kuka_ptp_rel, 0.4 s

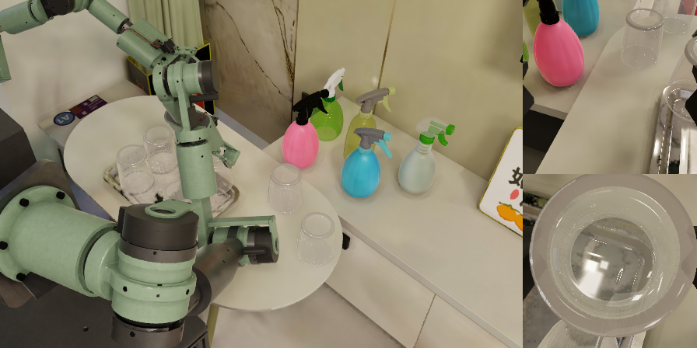R joints 147 -105 -105 -97 4 126 25, 433 -48 124, 40 11 -91, 28 -96 1, 67. L joints 48 66 -60 -102 -74 53 21, 517 95 210, 23 -88 -43, -97 -25 0, 74. Camera -176 -764 1044, 50 47 -72, 69 -73 0

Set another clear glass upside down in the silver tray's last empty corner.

R: PTP_REL {A1 -1.43, A2 1.44, A3 -3.79, A4 -0.39, A5 2.88, A6 -1.83, A7 4.40}
R: GRIP(57.0)
L: GRIP(75.4)
